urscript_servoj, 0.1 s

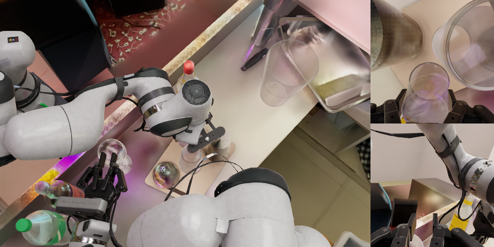R joints 35 23 87 -144 -100 78 130, 12 41 283, 83 54 -13, 55 -80 23, 29. L joints 53 -52 -111 -116 -58 120 80, 257 -42 76, 0 3 -100, -95 32 1, 65. Camera -26 -257 1213, 25 21 -95, 64 -77 0
servoj([0.6075, 0.3984, 1.5249, -2.5133, -1.7386, 1.3682, 2.2711]) # right
rq_move(173) # right
servoj([0.9324, -0.9132, -1.9348, -2.0187, -1.0063, 2.1005, 1.3990]) # left
rq_move(71) # left

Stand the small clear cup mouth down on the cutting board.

rq_move(174) # right
servoj([0.9368, -0.9260, -1.9462, -2.0143, -1.0201, 2.1270, 1.4158]) # left
rq_move(72) # left
